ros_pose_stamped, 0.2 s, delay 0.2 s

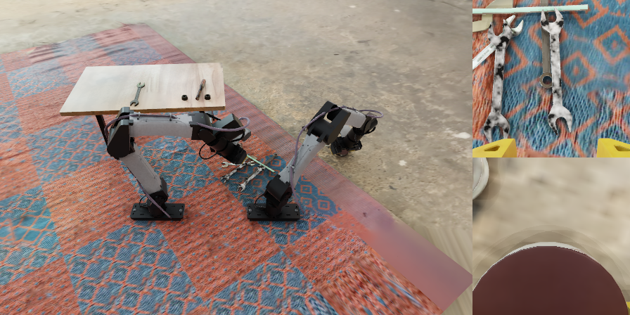R 354 -567 14, 37 9 -93, 23 -97 0, 64. L 123 -82 197, 44 -42 -79, -69 -72 0, 37. Camera -741 -84 990, 73 0 -68, 0 -100 0
right_pose: {position: {x: 0.3540, y: -0.5667, z: 0.0144}, orientation: {x: -0.975, y: -0.113, z: -0.192, w: 0.022}}
right_gripper: {position: 0.0639}
left_pose: {position: {x: 0.1226, y: -0.0823, z: 0.1968}, orientation: {x: 0.879, y: -0.354, z: 0.297, w: 0.119}}
left_gripper: {position: 0.0365}

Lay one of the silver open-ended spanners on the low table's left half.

right_pose: {position: {x: 0.3560, y: -0.5655, z: 0.0153}, orientation: {x: -0.974, y: -0.113, z: -0.195, w: 0.024}}
right_gripper: {position: 0.0604}
left_pose: {position: {x: 0.1483, y: -0.0978, z: 0.1635}, orientation: {x: 0.882, y: -0.340, z: 0.304, w: 0.119}}
left_gripper: {position: 0.0367}
